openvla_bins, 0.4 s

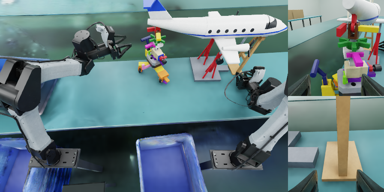R 547 -123 838, -9 -74 66, 100 -6 6, 46. L -84 -250 686, 89 -40 22, 46 78 -43, 59. Camera 714, -1 -49 -87

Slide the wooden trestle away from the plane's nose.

128 119 138 129 130 128 120 128 128 128 128 128 128 157
